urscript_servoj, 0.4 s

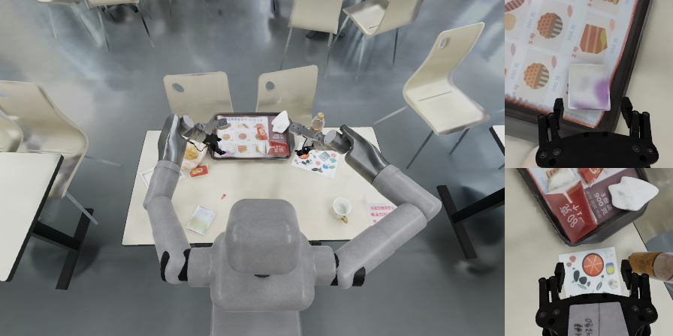R joints 99 55 -106 -94 55 37 25, 548 -183 178, 48 35 -81, 84 -43 32, 69. L joints -62 26 48 -44 0 22 -75, 594 185 74, 19 -53 -83, -94 -35 1, 70. Camera -111 24 1198, 46 1 -89, 2 -100 1
servoj([1.7208, 0.9617, -1.8578, -1.6419, 0.9513, 0.6509, 0.4332]) # right
rq_move(3) # right
servoj([-1.0763, 0.4467, 0.8434, -0.7674, 0.0039, 0.3873, -1.3043]) # left
rq_move(0) # left

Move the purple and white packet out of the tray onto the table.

rq_move(2) # right
servoj([-1.1258, 0.4094, 0.9307, -0.6773, -0.0232, 0.3378, -1.2911]) # left
